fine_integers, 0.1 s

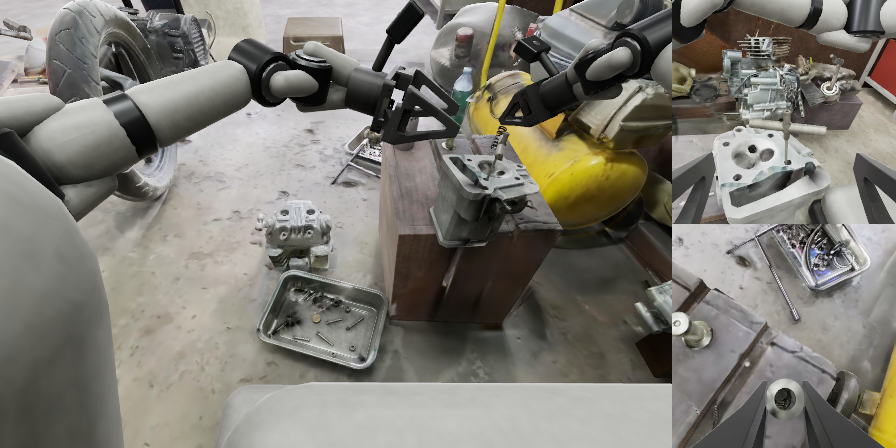R 665 -274 384, 56 34 -76, 53 -85 1, 21. L 461 -83 500, -31 -93 -16, -94 28 21, 89. Base. Camera 66 61 723, 68 1 -73, 1 -100 -1
66547,-27398,38407,-26790,-7730,-9956,2085,46132,-8303,50033,11979,-13400,7526,8868,0,0,0

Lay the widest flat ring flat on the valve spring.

66570,-27362,37866,-26786,-7723,-9916,982,46131,-8307,50047,11975,-13399,7530,8998,0,0,-5
